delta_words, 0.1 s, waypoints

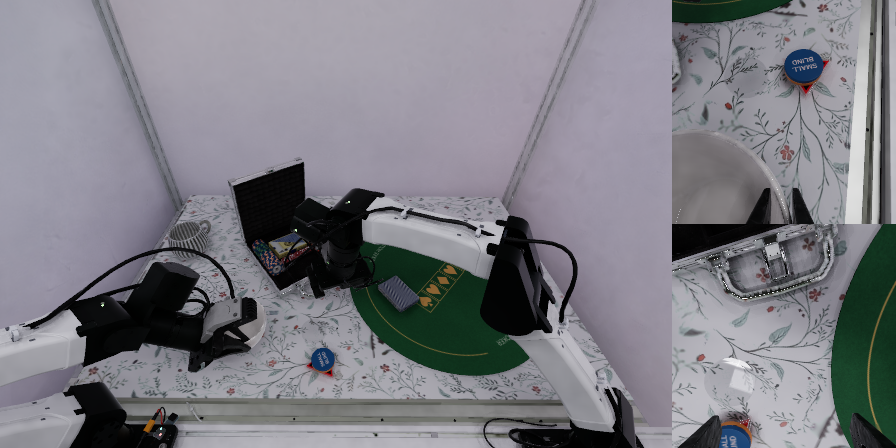R 2 550 434, -8 98 18, 93 1 36, 77. L -176 565 313, 70 69 18, 21 4 -98, 13. Camera 656, 0 64 77, 100 0 0

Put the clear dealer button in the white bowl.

R right 1 tipaway 0 close 1 L right 54 up 29 away 6 tipaway 4 ccw 4 tipright 3 close 13
